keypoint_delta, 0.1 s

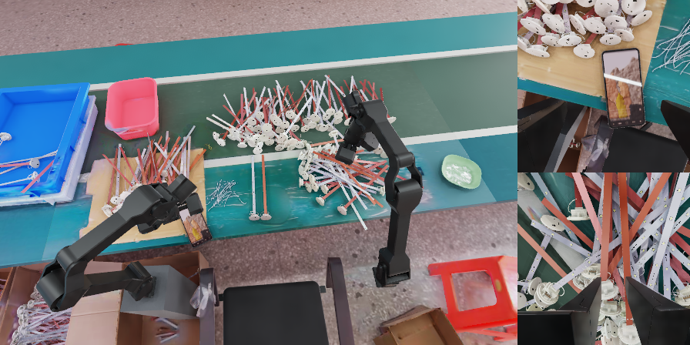R 321 843 590, 0 99 12, -43 11 -90, 22. L -271 818 317, -10 96 27, 92 -2 38, 85. Camera 976, -1 87 50, 100 1 0

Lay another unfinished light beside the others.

R509501508501500493500499503 L500500500505500502496500499
